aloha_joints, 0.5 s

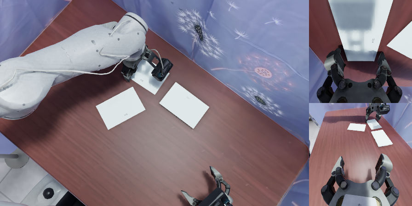R joints -22 -19 -19 -89 -53 -30 -37, 341 -202 105, 24 91 -34, 97 -26 -1, 100. L joints 13 -89 19 -17 43 -57 -25, 535 158 8, 1 -6 -100, -100 -3 -1, 99. Camera 311 -64 956, 16 10 -98, 58 -81 1
[0.233, -1.556, 0.334, -0.301, 0.755, -0.991, -0.440, 0.82, -0.386, -0.338, -0.334, -1.554, -0.929, -0.529, -0.646, 0.83]

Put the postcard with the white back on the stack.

[0.249, -1.593, 0.370, -0.230, 0.768, -1.002, -0.387, 0.83, -0.386, -0.338, -0.334, -1.554, -0.929, -0.529, -0.646, 0.83]
